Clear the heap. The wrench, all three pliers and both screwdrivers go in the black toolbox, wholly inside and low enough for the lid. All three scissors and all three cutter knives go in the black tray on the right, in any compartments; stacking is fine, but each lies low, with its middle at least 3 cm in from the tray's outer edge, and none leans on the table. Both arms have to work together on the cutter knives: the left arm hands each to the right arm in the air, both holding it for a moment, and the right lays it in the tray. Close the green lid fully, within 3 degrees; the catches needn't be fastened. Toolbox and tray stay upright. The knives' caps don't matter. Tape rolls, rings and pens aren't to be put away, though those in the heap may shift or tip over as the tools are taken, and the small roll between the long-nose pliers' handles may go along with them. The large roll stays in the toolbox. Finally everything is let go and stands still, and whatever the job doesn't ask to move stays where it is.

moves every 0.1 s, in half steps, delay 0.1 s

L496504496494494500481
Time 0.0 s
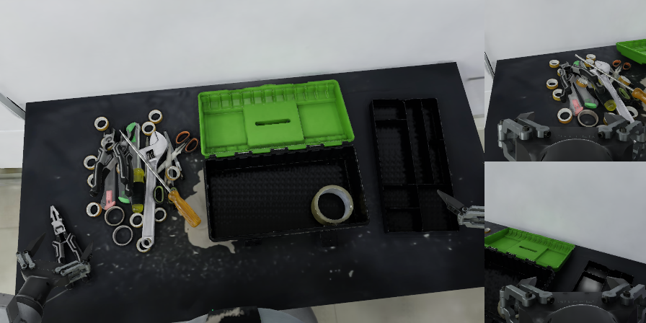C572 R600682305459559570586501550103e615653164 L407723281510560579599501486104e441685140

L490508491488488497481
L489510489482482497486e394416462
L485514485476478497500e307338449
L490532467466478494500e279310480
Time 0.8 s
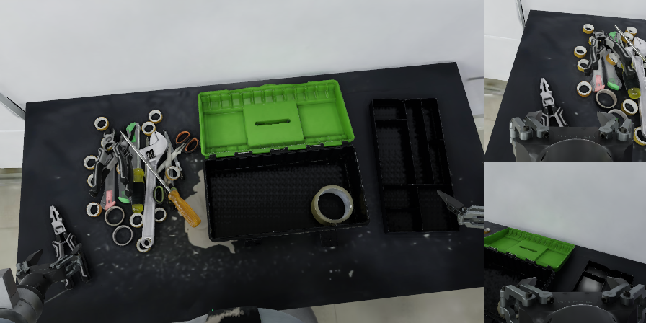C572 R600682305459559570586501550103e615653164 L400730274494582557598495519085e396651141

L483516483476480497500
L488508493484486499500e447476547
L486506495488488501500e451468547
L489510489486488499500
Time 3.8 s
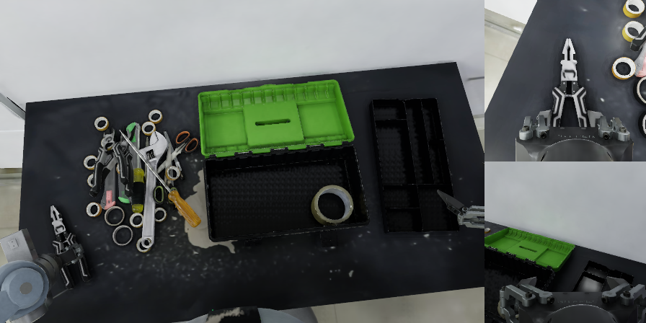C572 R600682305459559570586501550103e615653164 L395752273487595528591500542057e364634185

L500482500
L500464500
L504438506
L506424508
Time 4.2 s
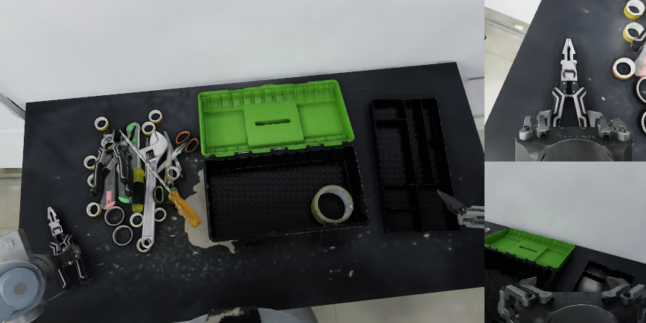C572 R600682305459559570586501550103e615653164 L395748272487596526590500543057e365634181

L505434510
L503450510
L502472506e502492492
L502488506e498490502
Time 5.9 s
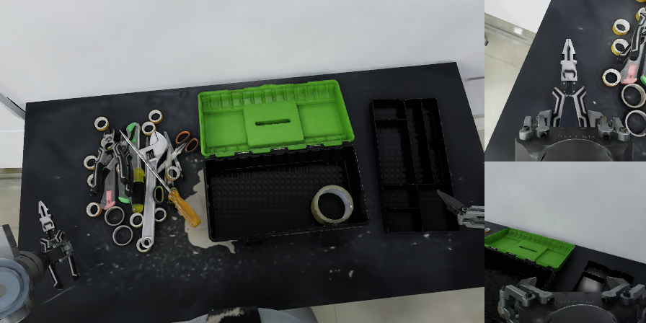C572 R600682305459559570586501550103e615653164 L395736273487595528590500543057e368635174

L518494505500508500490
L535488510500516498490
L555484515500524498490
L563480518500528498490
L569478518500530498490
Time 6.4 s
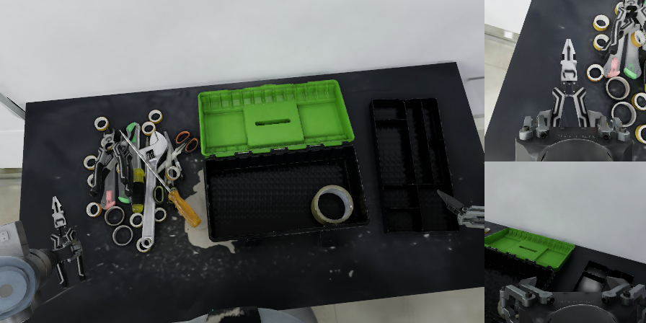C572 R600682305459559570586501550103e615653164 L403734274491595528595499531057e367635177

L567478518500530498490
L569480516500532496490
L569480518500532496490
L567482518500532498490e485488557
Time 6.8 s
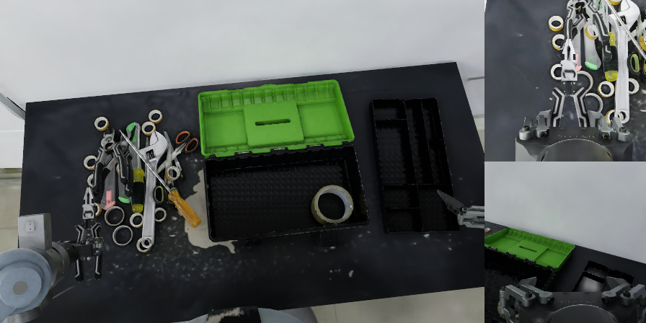C572 R600682305459559570586501550103e615653164 L419729278501596529600498506057e364633187

L567484516500532498490
L567490512500534498490
L569490514500534498490
L569492516498534498490
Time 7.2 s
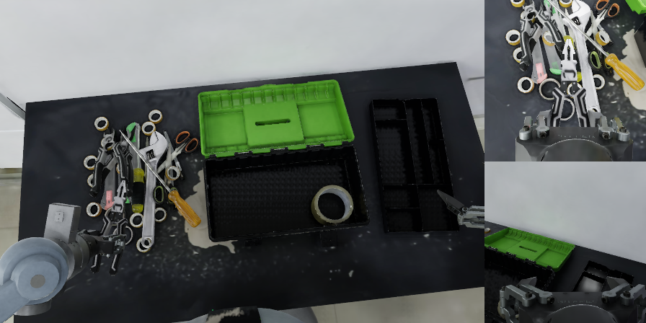C572 R600682305459559570586501550103e615653164 L431727281508596528599497484057e362631198

L569494516500536496490
L561498517500534498490
L557498519500532500490
L561500519500534498490
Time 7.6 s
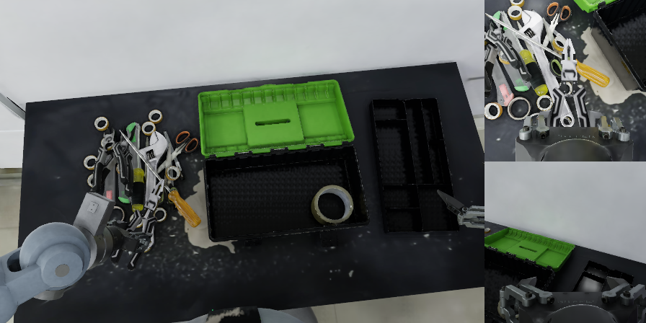C572 R600682305459559570586501550103e615653164 L446726283517595525591494459057e362624217

L563502518500534498490
L561504517498534498490e536440604
L563504516498534498490e546432605
L555502523502532500490
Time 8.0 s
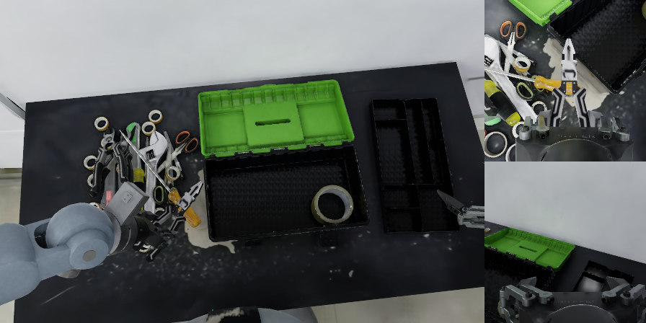C572 R600682305459559570586501550103e615653164 L461726286525595518577492437057e367615236

L561502521500532500490
L563502520500532498490e563452588
L563502520500532498490e570446582
L559500521500530500490
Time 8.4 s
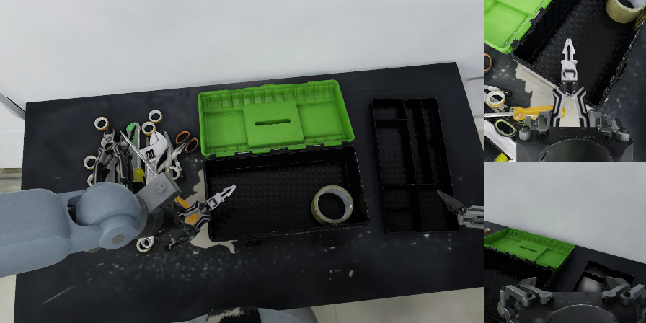C572 R600682305459559570586501550103e615653164 L474727289530595511558491419057e379606255

L563500526500530498490
L565502524500530498490e579464564
L563502522500530498490e589456561
L561500525502530500490
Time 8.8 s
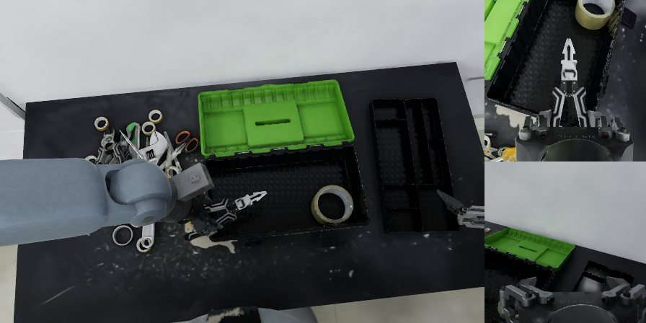C572 R600682305459559570586501550103e615653164 L488727291533594503537489408057e393600269

L561502527502528500490
L565504524500528498490e588478545
L565508524500526496490e590478541
L553524527502522498490
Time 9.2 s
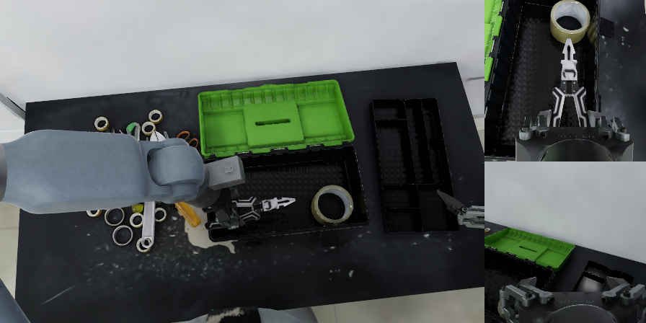C572 R600682305459559570586501550103e615653164 L502727294534594495516489402057e410596279

L545540523502518500490
L529556512500510500490
L518562509
L504568506
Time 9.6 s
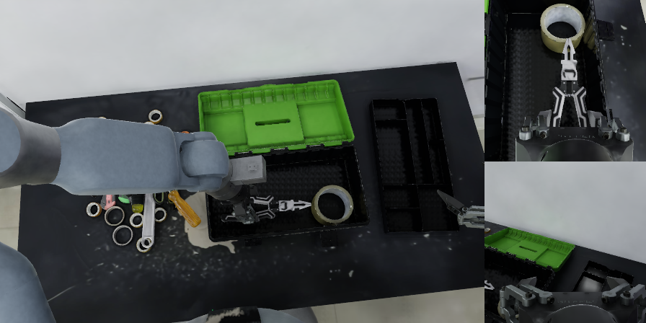C572 R600682305459559570586501550103e615653164 L510736297534594492504490401057e421601286

L502568504
L500556504e493560514
L500544504e487554509
L502522504498500498514
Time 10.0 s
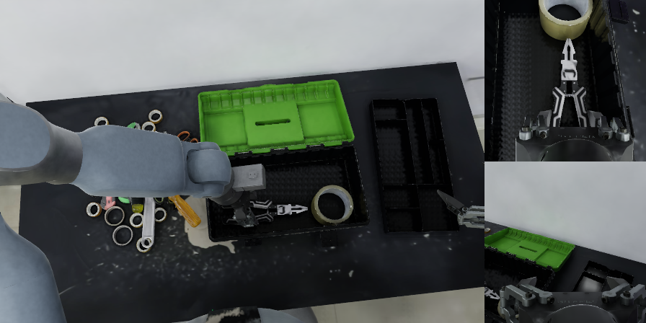C572 R600682305459559570586501550103e615653164 L510749297534594492504490401057e423611290

L502506504500500500510
L500500506500498500508
hold
hold
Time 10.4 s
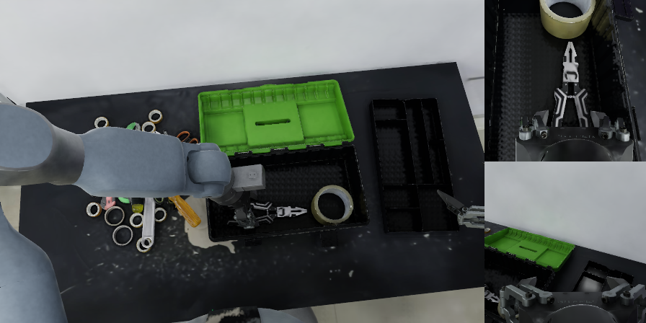C572 R600682305459559570586501550103e615653164 L510750297534594492504490401066e422614290

hold
hold
L498484502
L498468500
L500442500
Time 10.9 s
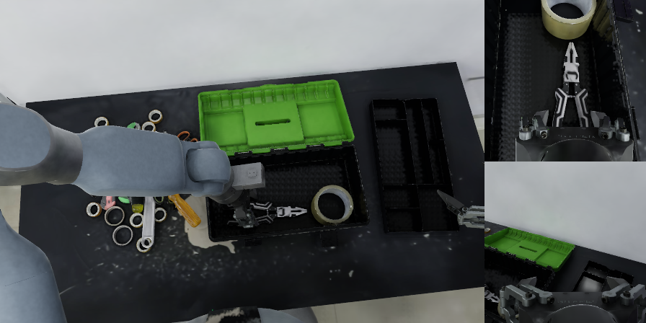C572 R600682305459559570586501550103e615653164 L510748298534594492505490401066e421612290

L502426496
L500418498
L496420496
L492440498502502500484
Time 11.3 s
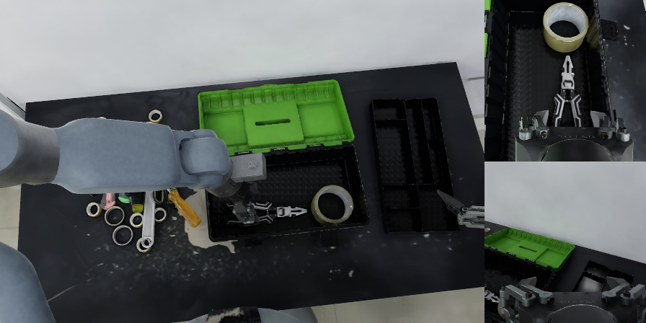C572 R600682305459559570586501550103e615653164 L510733298534594492505489401066e418603286

L488460497502502500484
L490484493500500500489
L498496498e508484496
L500500496e512488499
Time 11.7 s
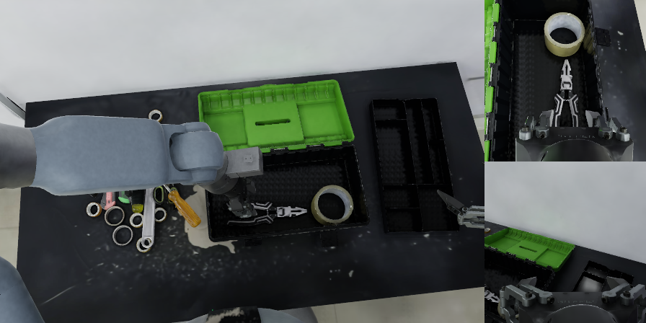C572 R600682305459559570586501550103e615653164 L508726298535594492505490401051e415597282

hold
hold
L498502496
hold
hold
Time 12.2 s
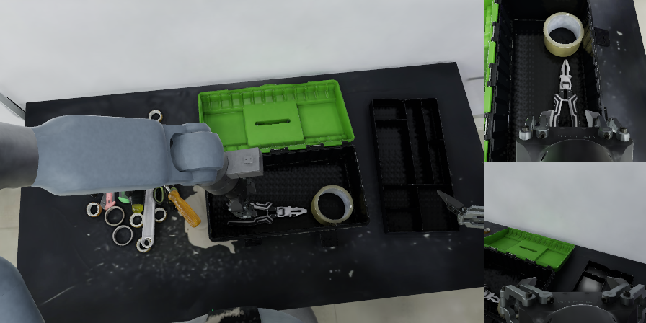C572 R600682305459559570586501550103e615653164 L508726297534594492505490401051e417596282

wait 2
L506498500e500502500
L520496503500498492500e496506502
L540492506503492484500e490514501
L552488509505486478500e482522501
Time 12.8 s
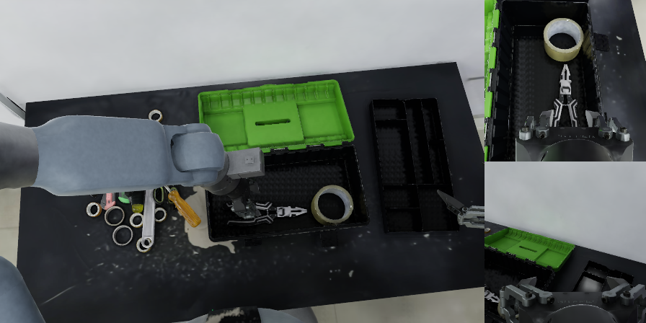C572 R600682305459559570586501550103e615653164 L511726298538592494506491401051e416597282

L568478510504482470500e478528503
L571470516504474466500e474534503
L568462530506466464500e470538500
L562454536504460462500e468544500
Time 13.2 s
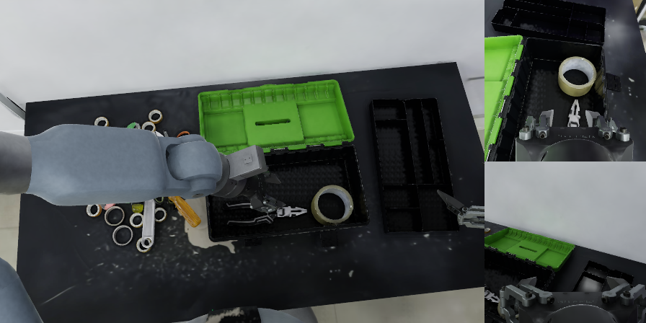C572 R600682305459559570586501550103e615653164 L525720304558581507522493403051e411602282

L545452547502454464500e466548498
L523452557498446466500e464550496
L496458564496438468500e462550492
L464472566491432473500e463552490
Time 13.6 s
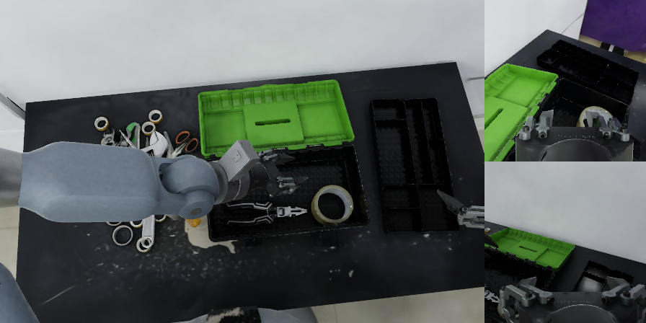C572 R600682305459559570586501550103e615653164 L532709317569564534555485418051e404612281

L435492554485428479500e463552486
L409510543481426483500e463552484
L391530520475428487500e463550480
L376546497470428492500e465548478
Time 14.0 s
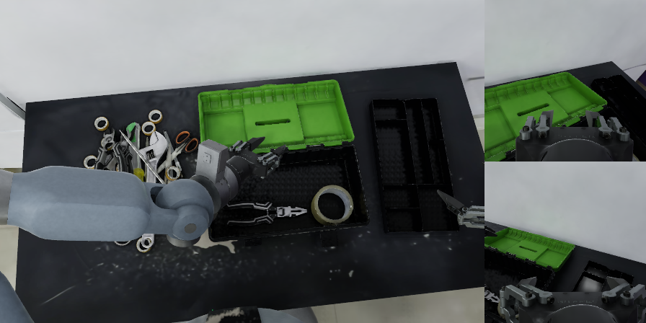C572 R600682305459559570586501550103e615653164 L515709330550560562586468461051e396622278

L372558469466430498500e469546478
L375564441464436502500e471542478
L382564423462442504500e473538476
L395560408462448504500e475534477
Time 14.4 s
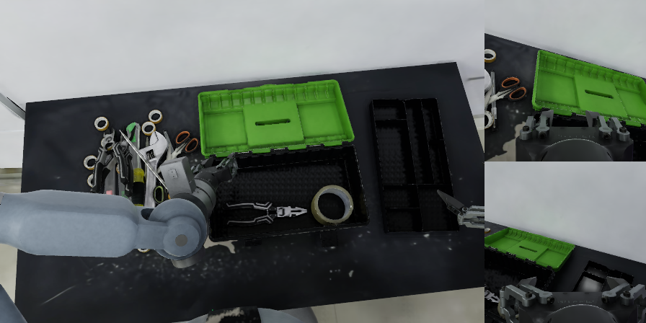C572 R600682305459559570586501550103e615653164 L486721322516577562592466518051e390631274

L411550403466454504500e479528479
L429540404470462504500e483524483
L447530417474472505500e487520485
L464520436480480503500e491516489
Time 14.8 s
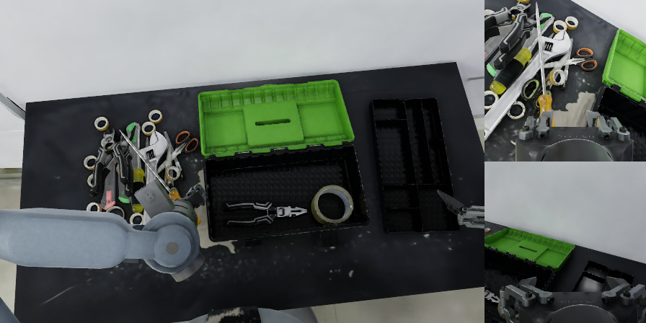C572 R600682305459559570586501550103e615653164 L467731303495590543581478554051e386636269

L482510463490488501500e496510496
L497504486e500506500
hold
hold
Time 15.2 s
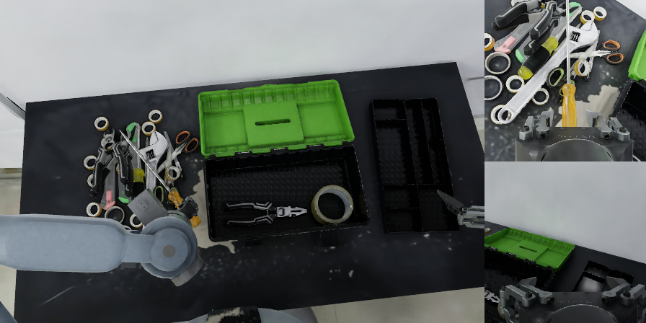C572 R600682305459559570586501550103e615653164 L463734296491593537577483561051e385638268

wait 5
L500522508
L499542514500502500500
L495560518
L493566522498502502500e512518509
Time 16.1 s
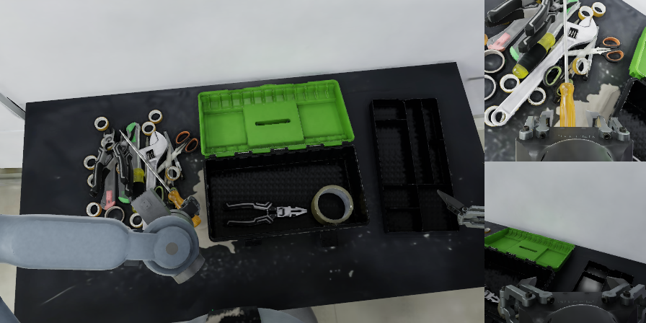C572 R600682305459559570586501550103e615653164 L464739298492593537578482560051e385641268

L491560520e511512511
L491548520
L493528510500500500460
L496510502500500500460
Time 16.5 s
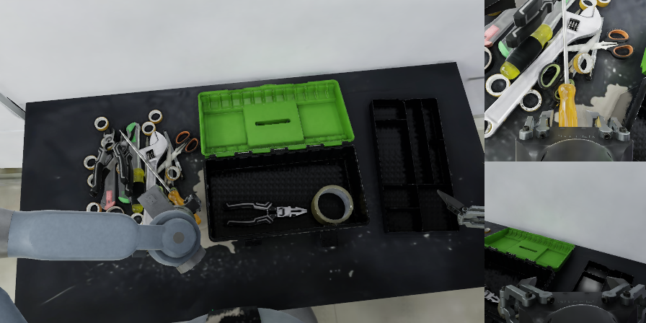C572 R600682305459559570586501550103e615653164 L464749302492593537578483560045e387644270

L496502500500500500462
L498500500500500502472
L498502500500500502472
L498502500500500500472
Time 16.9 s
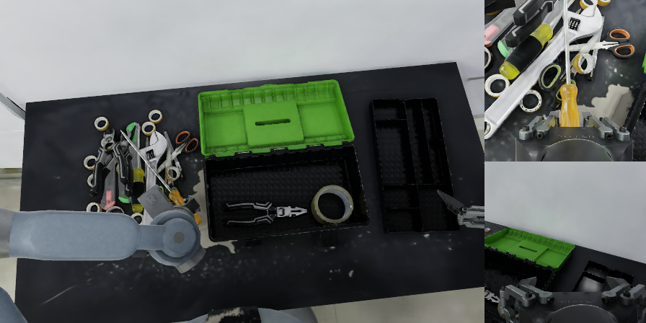C572 R600682305459559570586501550103e615653164 L464750302492593537579483560029e387644270

L496484502
L496466500
L502440504
L502426502
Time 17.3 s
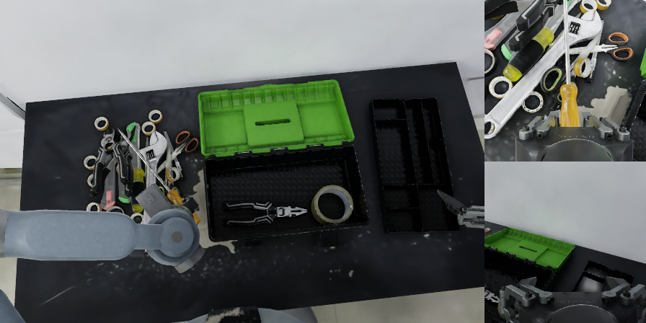C572 R600682305459559570586501550103e615653164 L463746301491593536578484560029e386642269

L502436504
L502452502
L500474502
L502490504
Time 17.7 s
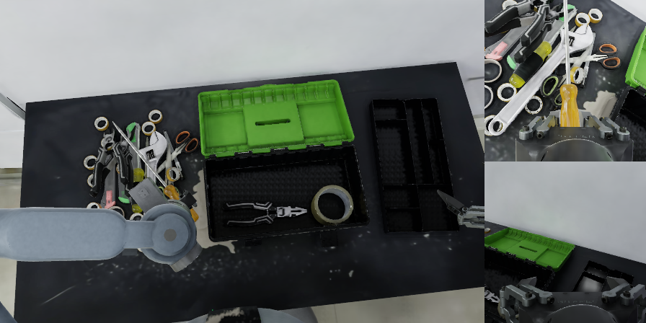C572 R600682305459559570586501550103e615653164 L463735301492593536578483560029e385636268

hold
hold
L504494502500508502490
L510490505500516504490
L518488509500528506490
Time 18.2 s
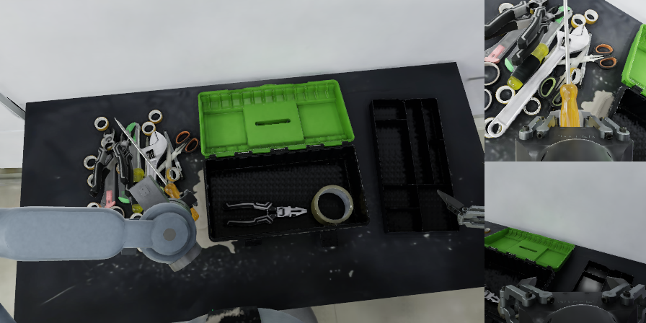C572 R600682305459559570586501550103e615653164 L464733302492593537581484557029e385635269

L521486511500536506490
L523484513500536506490
L523484513500536506490
L523488513502538506490
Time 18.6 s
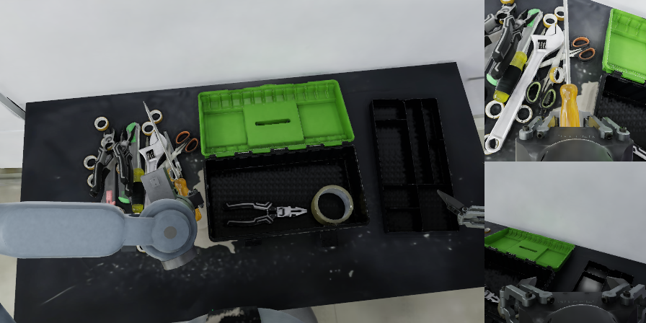C572 R600682305459559570586501550103e615653164 L469731303498593537593489534029e386631270

L519490513502538508490
L519490511500538508490
L521490515500538508490
L519492515502536508490
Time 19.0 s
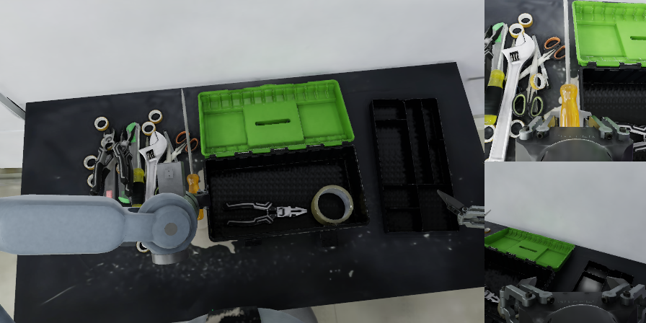C572 R600682305459559570586501550103e615653164 L474729305504593536600494506029e387627270

L519492515502536506490
L519494513500538506490
L519494515500538508490
L519496515502536508490
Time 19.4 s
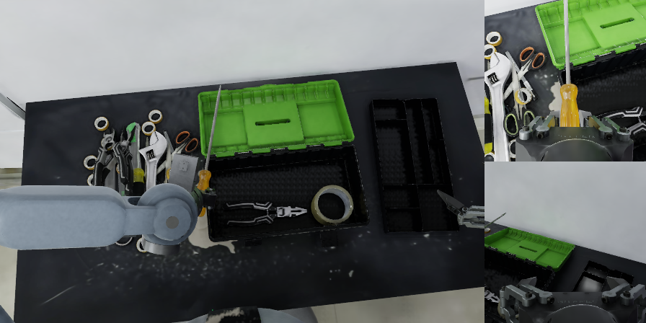C572 R600682305459559570586501550103e615653164 L479728307509594534597499477029e388623272

L519496515502536508490
L517496513500536508490
L517496515500536506490
L517498515500536506490
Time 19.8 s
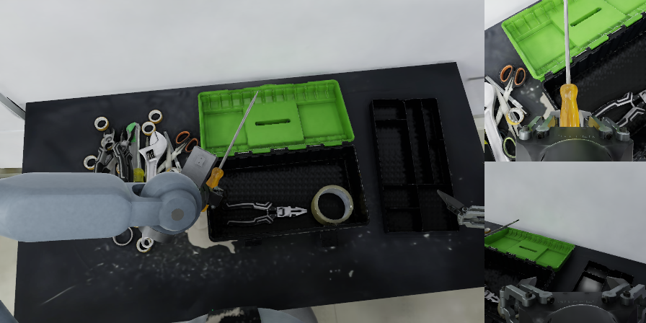C572 R600682305459559570586501550103e615653164 L483727309514594531587504450029e391618274

L519500515500538508490e531458516
L521500515502538508490e541446518
L515498519502536508490
L515500515500536508490
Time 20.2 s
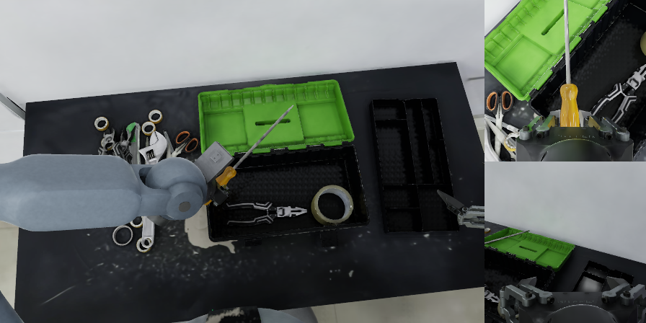C572 R600682305459559570586501550103e615653164 L489727310518595526568507427029e397611276

L519500517500536508490e547454517
L523500517500536508490e559442519
L517500523503536510490
L517506519502534508490
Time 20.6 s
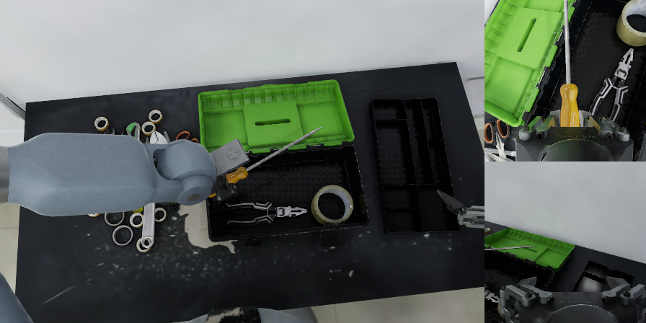C572 R600682305459559570586501550103e615653164 L494728312519596520544510411029e406604280

L521510515500536508490e565458516
L521522517500536508490e583452519
L521526523502534508490
L511546521500522506490
